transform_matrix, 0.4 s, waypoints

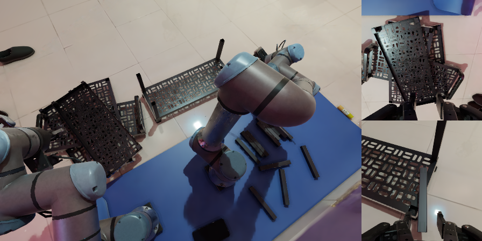R 385 -639 141, 48 14 -87, 28 -96 0, 45. L 377 290 421, 45 2 -89, 1 100 3, 36. Camera -2 24 1003, 34 -20 -92, -51 -86 0
right matrix: 0.830 0.280 0.482 0.385 0.244 -0.960 0.138 -0.639 0.501 0.003 -0.865 0.141; gripper: 0.045
left matrix: -0.891 0.013 0.453 0.377 0.024 1.000 0.020 0.290 -0.453 0.029 -0.891 0.421; gripper: 0.036

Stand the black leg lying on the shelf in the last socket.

right matrix: 0.831 0.280 0.481 0.419 0.243 -0.960 0.140 -0.628 0.501 0.000 -0.865 0.075; gripper: 0.046
